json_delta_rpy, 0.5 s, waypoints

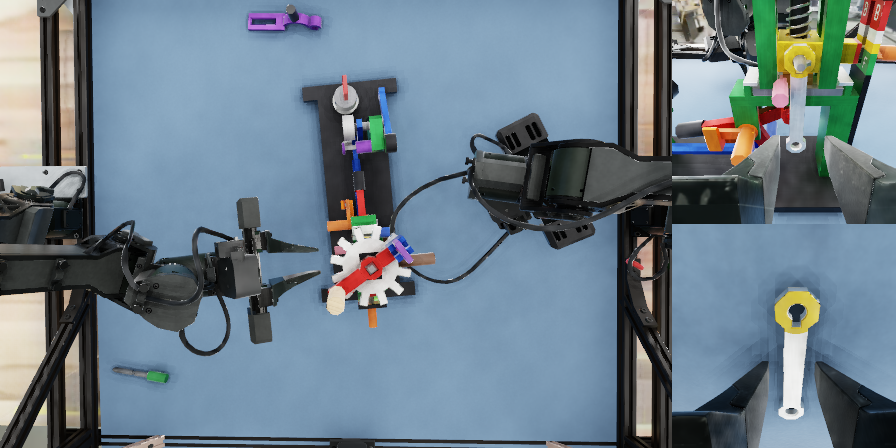R 59 -288 17, 11 -23 -97, 89 45 0, 27. L -60 56 112, 9 -96 -26, -100 -9 -1, 27. Camera 4 2 697, -2 3 -100, 0 -100 -3

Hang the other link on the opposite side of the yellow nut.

{"right": {"position": {"x": -0.1, "y": -1.3, "z": -1.7}, "rotation": {"roll": -0.2, "pitch": 0.0, "yaw": 0.0}, "grip": 0.29}, "left": {"position": {"x": -0.3, "y": 0.0, "z": 0.0}, "rotation": {"roll": 0.0, "pitch": 0.0, "yaw": -0.1}, "grip": 0.34}}
